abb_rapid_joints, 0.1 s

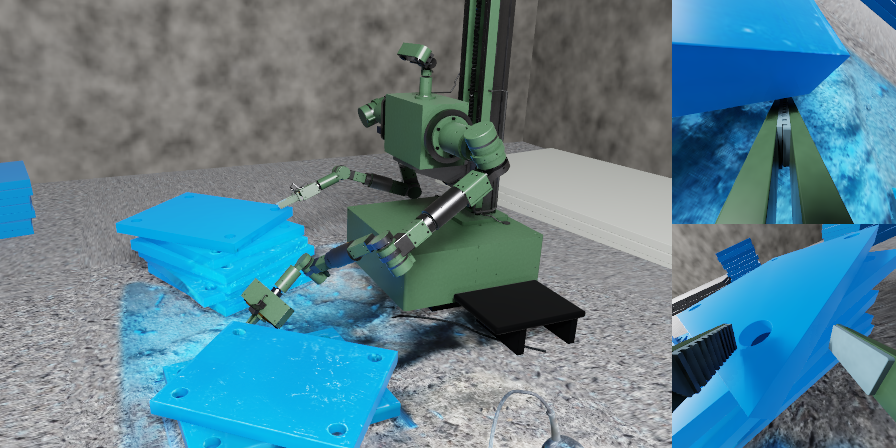R joints 70 -81 -74 -126 26 40 7, 397 -394 245, 93 1 -37, -11 -94 -31, 86. L joints 30 83 18 -62 -13 62 -134, 677 193 55, 74 16 -66, 48 -81 33, 0. Camera 938 1742 965, -32 -88 -34, -94 34 0
T_ROB_R: MoveAbsJ [69.7,-81.3,-74.2,-126.1,26.0,40.2,7.1], vmax, fine, tool0;
T_ROB_R: g_MoveTo 86.0;
T_ROB_L: MoveAbsJ [30.0,82.8,18.1,-62.3,-13.2,61.6,-134.2], vmax, fine, tool0;
T_ROB_L: g_MoveTo 0.0;

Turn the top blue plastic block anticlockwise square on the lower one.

T_ROB_R: g_MoveTo 85.9;
T_ROB_L: MoveAbsJ [29.9,82.6,17.8,-62.6,-13.1,61.5,-134.0], vmax, fine, tool0;
